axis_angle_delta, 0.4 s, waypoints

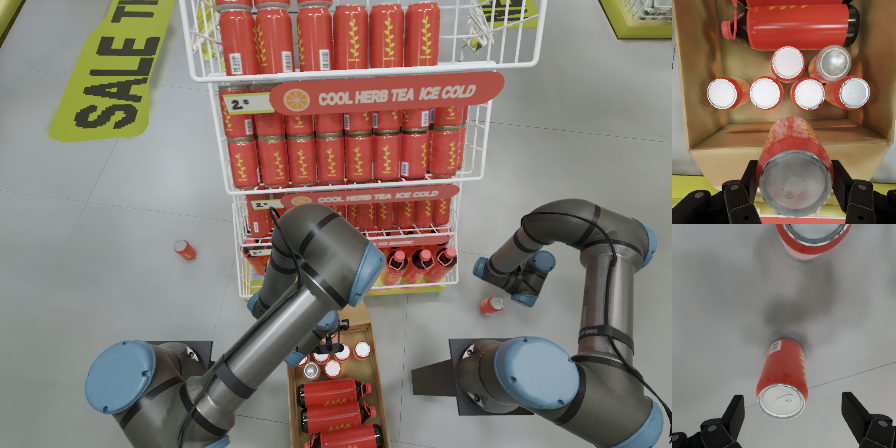R 409 -764 147, 17 -19 -97, 53 85 -7, 87. L 162 13 284, 0 -1 -100, -10 100 -1, 65. Camera -28 -9 1564, 42 -1 -91, -1 -100 0

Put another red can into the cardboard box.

right position: 2.8 -3.0 0.0; rotation: 0.72 0.69 0.09 13.9; gripper: 8.7
left position: -0.1 0.1 -0.1; rotation: 0.21 0.88 -0.43 0.1; gripper: 4.5
